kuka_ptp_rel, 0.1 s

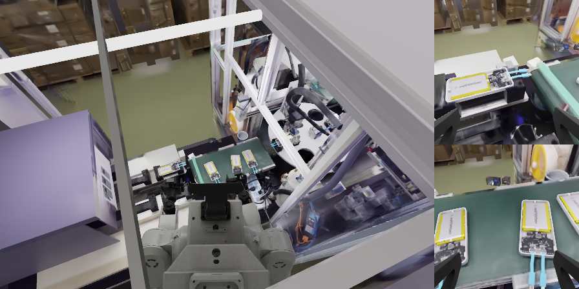R joints 20 -10 12 118 -10 -29 -5, 501 -111 293, 89 22 -39, 22 -97 -5, 89. L joints -31 4 4 -126 5 25 -1, 443 271 325, 94 5 -34, 5 -100 -1, 89. Camera -107 -3 1599, 54 0 -84, 1 -100 0

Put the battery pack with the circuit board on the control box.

R: PTP_REL {A1 -2.05, A2 -0.98, A3 2.45, A4 -1.36, A5 -1.16, A6 -0.26, A7 -1.03}
